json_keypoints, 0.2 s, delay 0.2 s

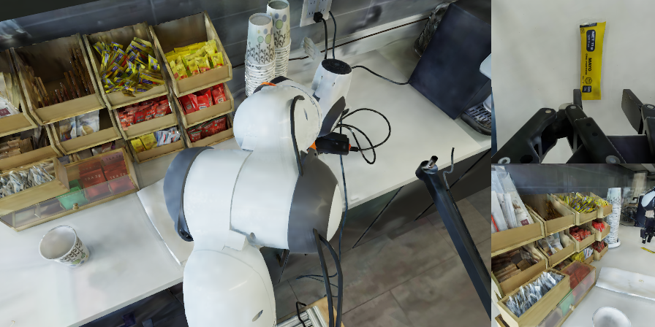R 459 -403 61, 1 3 -100, 50 86 3, 46. Camera 0 -6 860, 52 -21 -83, -39 -92 -1
{"arm": {"points": [457.5, -406.6, 180.8, 442.0, -431.9, 59.9, 475.4, -374.6, 61.8]}}

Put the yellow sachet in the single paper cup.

{"arm": {"points": [459.6, -411.6, 176.3, 444.1, -436.7, 55.4, 477.1, -379.6, 57.3]}}
